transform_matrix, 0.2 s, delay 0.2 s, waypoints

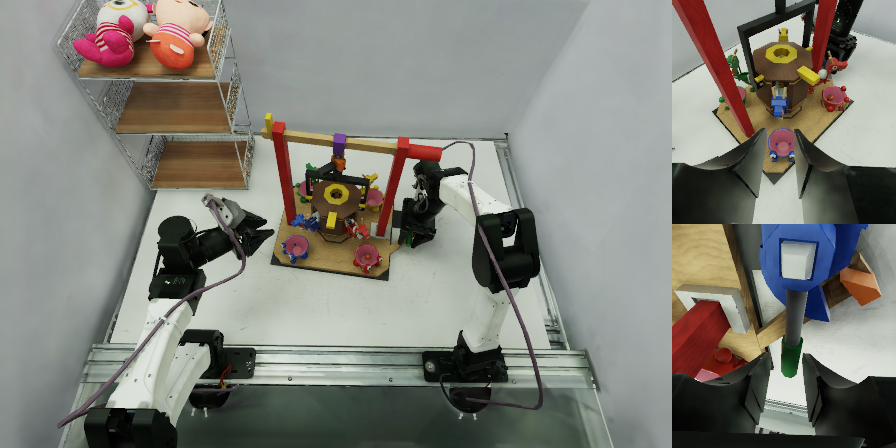R 326 -188 51, 4 20 -98, -16 -96 -21, 32. L 253 176 236, 61 -79 -9, -79 -61 0, 29. Camera -160 31 953, 51 -2 -86, 1 -100 3
right matrix: 0.986 -0.162 0.038 0.326 -0.166 -0.965 0.203 -0.188 0.004 -0.207 -0.978 0.051; gripper: 0.032
left matrix: 0.052 -0.791 0.609 0.253 -0.068 -0.611 -0.789 0.176 0.996 0.000 -0.086 0.236; gripper: 0.029

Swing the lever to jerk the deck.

right matrix: 0.986 -0.164 0.032 0.288 -0.167 -0.965 0.202 -0.195 -0.002 -0.205 -0.979 0.067; gripper: 0.033
left matrix: 0.056 -0.791 0.609 0.252 -0.072 -0.612 -0.788 0.175 0.996 0.000 -0.091 0.235
